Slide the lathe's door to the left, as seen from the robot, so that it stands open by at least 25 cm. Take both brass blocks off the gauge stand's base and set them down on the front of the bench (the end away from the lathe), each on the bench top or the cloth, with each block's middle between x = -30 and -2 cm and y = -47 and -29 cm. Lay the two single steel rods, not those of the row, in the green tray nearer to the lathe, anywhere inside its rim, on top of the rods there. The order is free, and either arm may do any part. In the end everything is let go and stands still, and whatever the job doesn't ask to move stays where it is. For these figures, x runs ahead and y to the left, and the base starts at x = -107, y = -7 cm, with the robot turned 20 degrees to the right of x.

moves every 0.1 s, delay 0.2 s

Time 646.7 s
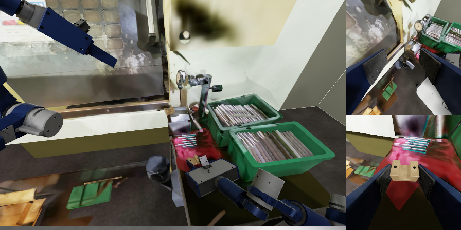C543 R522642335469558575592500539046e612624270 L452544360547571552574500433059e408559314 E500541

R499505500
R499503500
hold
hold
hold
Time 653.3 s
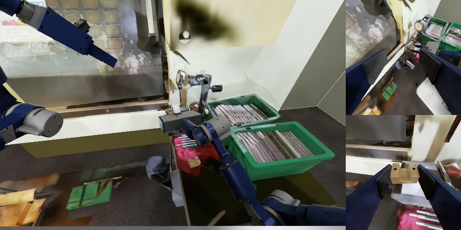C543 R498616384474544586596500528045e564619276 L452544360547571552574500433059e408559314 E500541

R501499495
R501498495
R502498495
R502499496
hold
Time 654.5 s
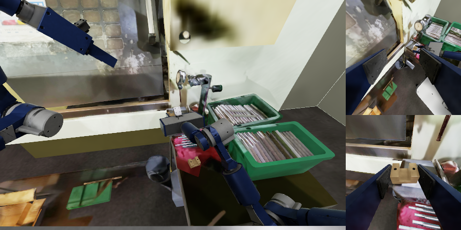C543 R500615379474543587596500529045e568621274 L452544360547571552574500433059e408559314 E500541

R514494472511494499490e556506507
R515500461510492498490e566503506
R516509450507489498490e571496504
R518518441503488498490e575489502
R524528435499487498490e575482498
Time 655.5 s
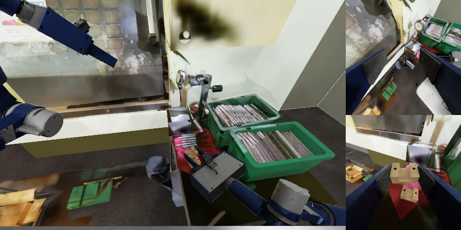C543 R517624333449533580583494556045e627614275 L452544360547571552574500433059e408559314 E500541

R516508477494498499490e519486494
R507503492e507494498
hold
hold
hold
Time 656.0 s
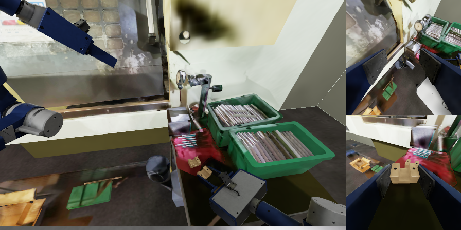C543 R528631316445544571579499561045e641605271 L452544360547571552574500433059e408559314 E500541

hold
R500511500
R500519500
R500519500
R499511500
R500509500
R500509500
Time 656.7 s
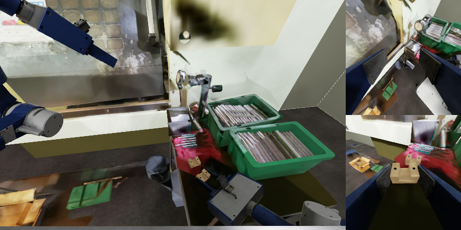C543 R528637316445543571579500561045e642607269 L452544360547571552574500433059e408559314 E500541

R500509500e500498501
R500508500e500498503
R500506500
R500505500
R500505500
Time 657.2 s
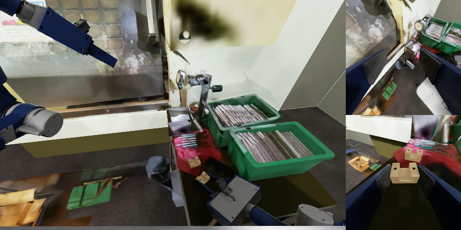C543 R528642316445544571579499561045e642607268 L452544360547571552574500433059e408559314 E500541

R500505500
R499505500
R500503500
R500501500
hold
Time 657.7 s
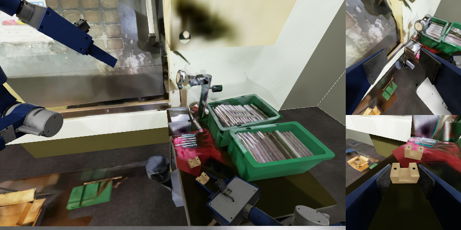C543 R528644316445543572579499561045e642607267 L452544360547571552574500433059e408559314 E500541

hold
hold
R502487497500500500516
R504475495500500500516
R504469494500500501512
R505470494
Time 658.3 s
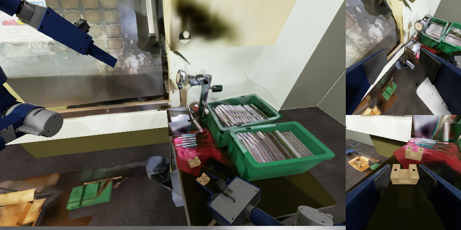C543 R528641315445543571579500561055e642607268 L452544360547571552574500433059e408559314 E500541

R503483497
R501496500
hold
Re499497504
Re499497504
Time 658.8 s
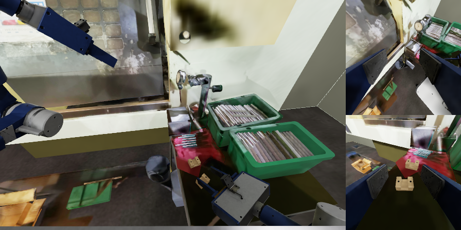C543 R529631314444542571579501561062e643604271 L452544360547571552574500433059e408559314 E500541

hold
hold
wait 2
L503498502500500498500e501501500
L511494510502498494500e505505500
L521489520504496489500e510511499
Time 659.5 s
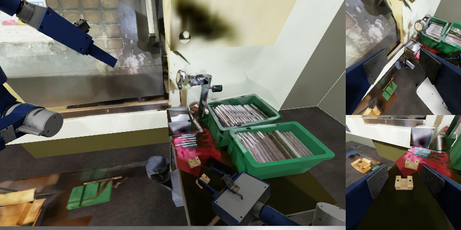C543 R530631314444543571579501561062e643603271 L452544360547571552574500433059e408559314 E500541

L528485529505494484500e515516499
L530480535507493481500e518519498
L528475539509491479500e520522496
L524473540509490478500e522523495
L518472538509490478500e522522493
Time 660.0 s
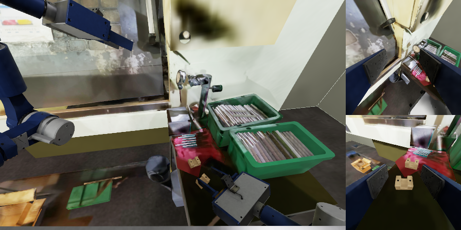C543 R530631313444543571579500561062e643603271 L465535374558550564578486440059e415566314 E500541

L511472534510491480500e521521493
L505474529509491483500e519518492
L501479523508492486500e516515493
L500484516506495490500e513512494
L499492509503497494500e508507496
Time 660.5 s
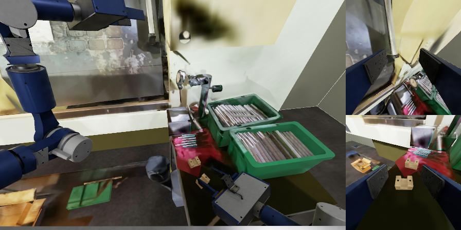C543 R530631313444543571579500561062e643603271 L471520392558516580579467449059e425576310 E500541

L500497503502499497500e503503498
hold
hold
hold
hold
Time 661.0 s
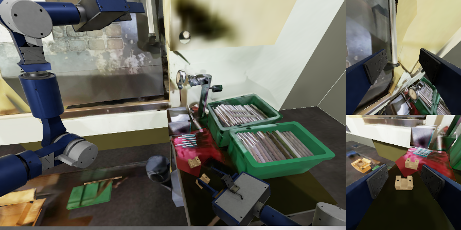C543 R530631313444543571579500561062e643603271 L471517395556508583578462451059e429579309 E500541

L501500505499499500500e501497500
L504501518499497500500e503495501
L507504533500494500500e505494500
L510506542500493501500e507492500
L513509545501492502500e508489500
L514511543502493503500e508490500
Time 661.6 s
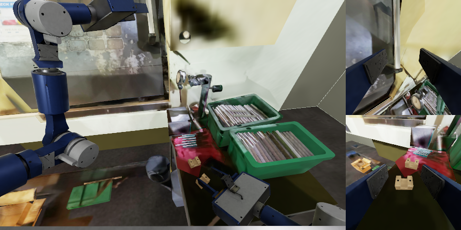C543 R530631313444543571579500561062e643603271 L473519405551509586581462456059e430577309 E500541

L515513537502494504500e508490500
L512510528502496504500e507492500
L509506516502498503500e504495500
L503501506e501498500
hold
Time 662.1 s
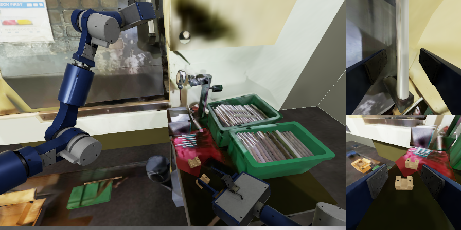C543 R530631313444543571579500561062e643603271 L480525424541509591587468463059e434573309 E500541

hold
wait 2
L500500500500500500493
L500500500500500500493
L500500500500500500487
L500500500500500500487
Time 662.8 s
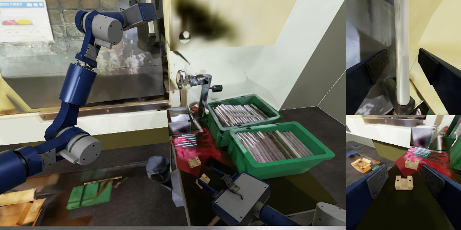C543 R530631314444543571579500561062e643603271 L480525425541508591588469464054e434572309 E500541

L500500500500500500487
L501500499500500500487
L500500500500500500487
L500500500500500500487
L500499500500500500487
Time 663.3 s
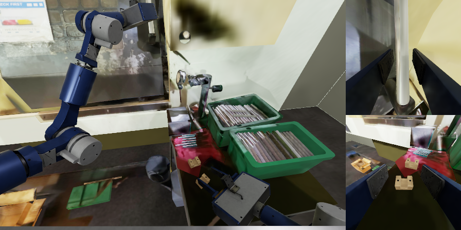C543 R530631314444543571579500561062e643603271 L481525425541508591588469464032e434572309 E500541

L500500500500500500487
L500500500500500500493
L500500500500500501493
L494499499500500501493
L488500498
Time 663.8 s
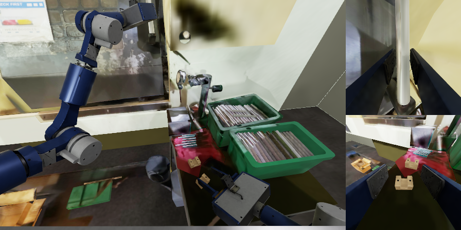C543 R530631314444543571579500561062e643603271 L480525425540508591588469464025e434572309 E500541

L486500498
L486500498
L486500498
L486500498
L485500498
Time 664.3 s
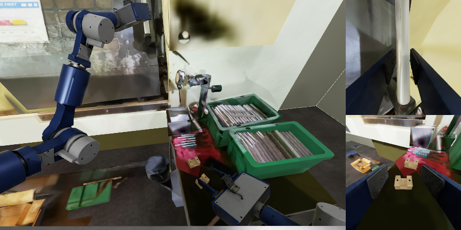C543 R530631314444543571579500561062e643603271 L475525424541509591588468464025e431574309 E500541

L487500498
L487500498
L486500498
L486499498
L486499498
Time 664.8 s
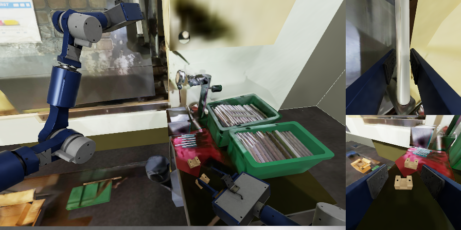C543 R530631314444543571579500561062e643603271 L468525423541509591588468464025e427576310 E500541

L486500498
L485500498
L485500498
L487500498
L487500498
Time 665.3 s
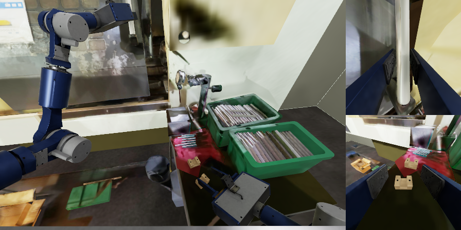C543 R530631314444543571579500561062e643603271 L461525422541509591587468463025e423577311 E500541

L486500498
L486500498
L486500498
L485499498
L485499498
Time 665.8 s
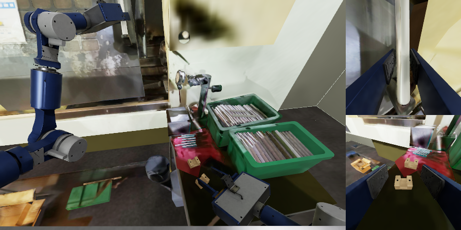C543 R530631314444543571579500561062e643603271 L454525421541509591587468463025e419578311 E500541

L485500498
L487500498
L487500498
L486500498e486502500
L485499498e485502500
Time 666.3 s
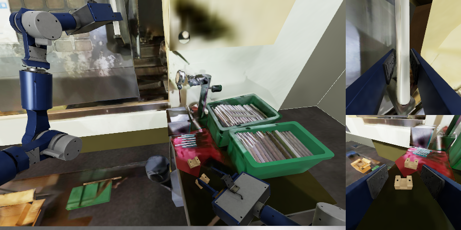C543 R530631314444543571579500561062e643603271 L447525419541509591587468463025e415579311 E500541

L485500498
L485500498
L485499499
L485499498
L487500498
